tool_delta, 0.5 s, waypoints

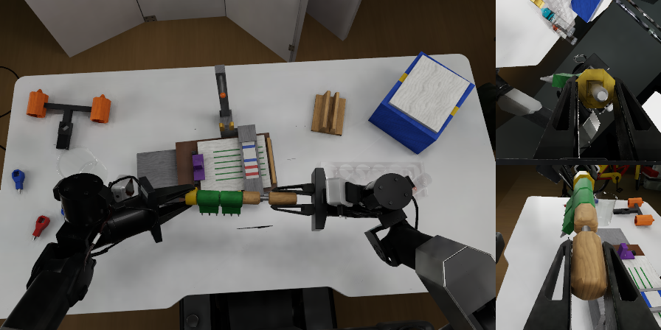R 54 666 145, -100 -1 3, 3 -6 100, 22. L -106 664 149, 83 38 42, 2 -76 65, 30. Camera 895, 0 95 30, 100 0 0

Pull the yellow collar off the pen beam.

R501501500499500500478 L514501478500500500470
